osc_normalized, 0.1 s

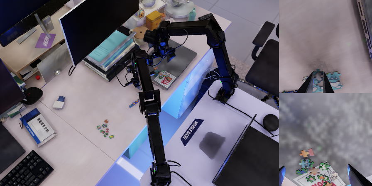R 372 -209 63, -2 -1 -100, -54 -84 2, 87. L 377 -37 25, 1 0 -100, -41 -91 0, 14. Camera -120 610 1219, 33 -43 -84, -79 -61 0

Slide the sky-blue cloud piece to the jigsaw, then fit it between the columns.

[0.000, 0.000, 0.000, 0.000, 0.000, 0.000, -1.00, -0.012, 0.003, 0.006, 0.001, 0.002, 0.228, 0.81]
